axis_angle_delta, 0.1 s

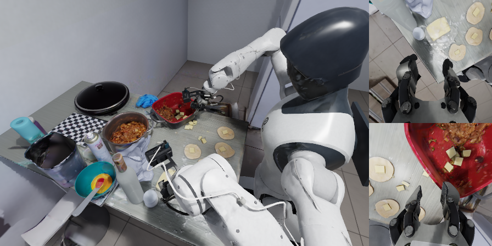R 478 -116 394, 41 14 -90, 47 -88 8, 43. L 383 384 528, 42 -27 -87, -55 -84 -1, 51. Camera 265 591 1045, 25 -65 -71, -93 -36 0

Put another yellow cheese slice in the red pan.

right position: -2.7 2.0 -1.7; rotation: 0.49 0.75 0.45 1.1; gripper: 4.4
left position: 0.0 0.0 0.0; gripper: 5.0
